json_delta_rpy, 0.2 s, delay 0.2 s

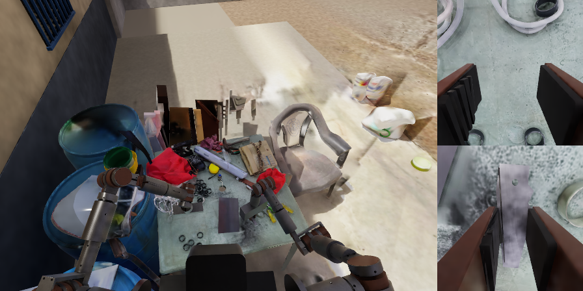R 457 -195 55, 1 -1 -100, 48 -88 1, 18. L 479 144 106, 38 5 -93, 10 -99 -1, 39. Camera -114 -10 1256, 68 -1 -73, -3 -100 -2

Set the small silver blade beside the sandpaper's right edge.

{"right": {"position": {"x": 10.5, "y": 5.0, "z": -0.4}, "rotation": {"roll": -0.3, "pitch": -0.1, "yaw": -10.8}, "grip": 0.20}, "left": {"position": {"x": -30.5, "y": -15.0, "z": -5.2}, "rotation": {"roll": 0.0, "pitch": 0.4, "yaw": -1.8}, "grip": 0.53}}
